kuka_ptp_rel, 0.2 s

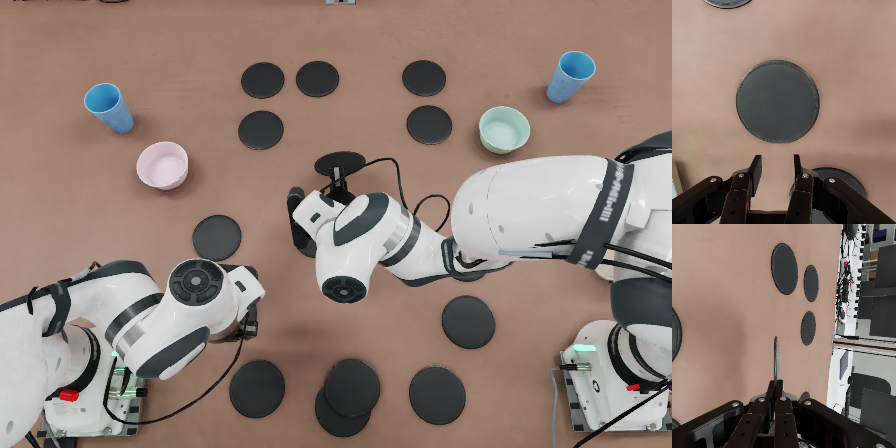R joints 75 28 -6 -116 -83 131 43, 370 22 128, 84 3 -53, 53 8 84, 5. L joints -25 -24 -68 -169 -46 142 -44, 45 251 68, -6 11 -99, -6 -99 -11, 36. Camera -90 17 1032, 36 1 -93, -1 -100 -2

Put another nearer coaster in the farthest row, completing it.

R: PTP_REL {A1 -1.85, A2 0.48, A3 -1.16, A4 0.54, A5 -2.63, A6 2.27, A7 1.26}
R: GRIP(0.0)
L: PTP_REL {A1 0.69, A2 1.25, A3 -2.20, A4 1.44, A5 -0.30, A6 1.82, A7 0.72}
L: GRIP(35.8)
